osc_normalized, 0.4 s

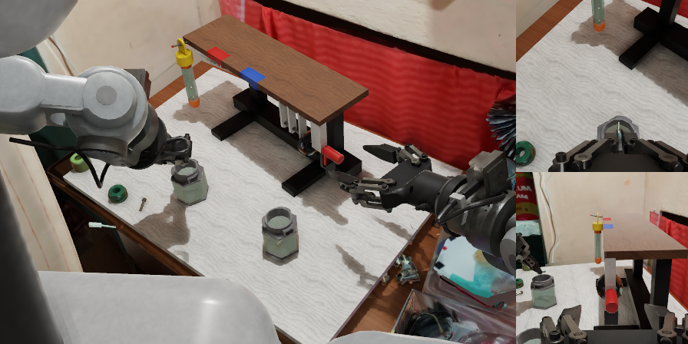R 462 -200 168, 67 70 -26, 72 -69 0, 72. L 514 76 118, 57 0 -82, -1 -100 0, 7. Camera -123 -199 736, 69 16 -70, 12 -99 -12

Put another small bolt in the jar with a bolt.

[0.000, 0.000, 0.000, 0.000, 0.000, 0.000, -0.63, 0.003, 0.001, -0.047, -0.005, -0.006, 0.010, 0.51]
